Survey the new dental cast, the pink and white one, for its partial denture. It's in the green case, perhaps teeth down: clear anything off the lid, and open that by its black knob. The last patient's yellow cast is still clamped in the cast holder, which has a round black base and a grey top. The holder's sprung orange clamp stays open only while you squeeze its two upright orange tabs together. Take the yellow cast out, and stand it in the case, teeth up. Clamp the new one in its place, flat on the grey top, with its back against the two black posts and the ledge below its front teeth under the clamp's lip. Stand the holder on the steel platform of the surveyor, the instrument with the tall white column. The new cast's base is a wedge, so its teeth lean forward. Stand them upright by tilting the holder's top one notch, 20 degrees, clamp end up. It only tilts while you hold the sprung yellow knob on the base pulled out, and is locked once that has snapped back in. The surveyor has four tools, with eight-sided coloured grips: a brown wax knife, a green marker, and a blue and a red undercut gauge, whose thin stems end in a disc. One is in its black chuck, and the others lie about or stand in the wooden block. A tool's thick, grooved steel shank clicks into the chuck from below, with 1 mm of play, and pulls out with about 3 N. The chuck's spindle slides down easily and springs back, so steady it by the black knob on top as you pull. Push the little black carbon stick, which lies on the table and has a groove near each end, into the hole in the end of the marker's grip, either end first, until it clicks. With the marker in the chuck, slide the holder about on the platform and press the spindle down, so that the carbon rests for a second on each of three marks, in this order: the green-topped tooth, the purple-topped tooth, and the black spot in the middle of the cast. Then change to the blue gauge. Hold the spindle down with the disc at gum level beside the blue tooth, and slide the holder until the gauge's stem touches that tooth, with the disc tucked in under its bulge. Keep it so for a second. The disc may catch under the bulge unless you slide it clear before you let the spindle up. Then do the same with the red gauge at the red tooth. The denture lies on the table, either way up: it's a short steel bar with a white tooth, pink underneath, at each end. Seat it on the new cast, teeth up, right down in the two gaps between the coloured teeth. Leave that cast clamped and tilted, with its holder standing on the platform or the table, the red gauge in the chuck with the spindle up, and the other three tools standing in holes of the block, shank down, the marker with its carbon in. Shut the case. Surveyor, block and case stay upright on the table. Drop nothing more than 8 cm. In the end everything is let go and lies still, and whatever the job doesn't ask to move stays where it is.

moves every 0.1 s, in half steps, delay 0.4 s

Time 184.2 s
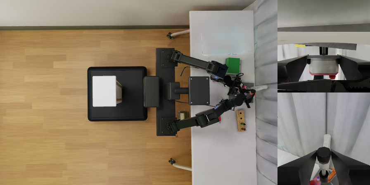C588 R707934262590517541542500409030 L708983265589513456544500590068

L492498471500510500490
R500488500 L490500472499512498490
R500478500 L492500473499512498490
R499470498 L490500472499512498490
R499470498 L490500472499512498490
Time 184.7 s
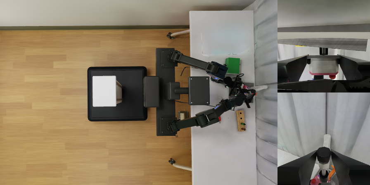C588 R707934262590517541542500409030 L710983265591513461539500592068

R500472500 L499498470500512500490
R500474500 L507498467500510500490
R498478501 L510500471500508500490
R498486501 L506500482
R500496500 L508500488
